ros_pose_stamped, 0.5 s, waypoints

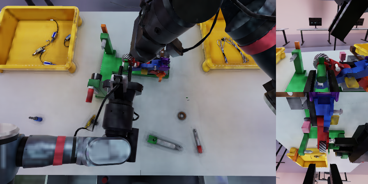R 389 17 219, 8 47 -88, -99 11 -4, 22. L 358 45 148, 99 -11 0, -11 -99 0, 16. Camera 143 3 602, 29 0 -96, 1 -100 0
right_pose: {position: {x: 0.3889, y: 0.0170, z: 0.2187}, orientation: {x: -0.650, y: 0.719, z: 0.152, w: 0.196}}
right_gripper: {position: 0.0216}
left_pose: {position: {x: 0.3575, y: 0.0454, z: 0.1485}, orientation: {x: 0.706, y: -0.039, z: 0.707, w: 0.037}}
left_gripper: {position: 0.0160}

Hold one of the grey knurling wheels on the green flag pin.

right_pose: {position: {x: 0.3889, y: 0.0170, z: 0.2186}, orientation: {x: -0.649, y: 0.719, z: 0.152, w: 0.195}}
right_gripper: {position: 0.0208}
left_pose: {position: {x: 0.3575, y: 0.0452, z: 0.1487}, orientation: {x: 0.626, y: -0.327, z: 0.659, w: -0.259}}
left_gripper: {position: 0.0002}
